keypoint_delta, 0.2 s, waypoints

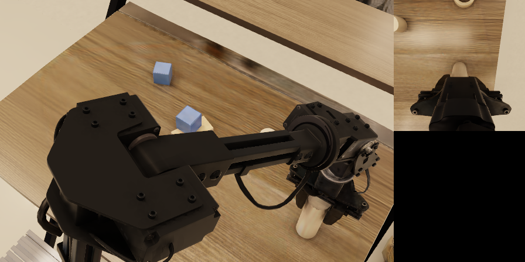R 157 521 255, 1 100 0, 82 0 -58, 29. Camera 599, 0 81 58, 100 0 0

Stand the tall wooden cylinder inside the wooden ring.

R500497501525501483477501517
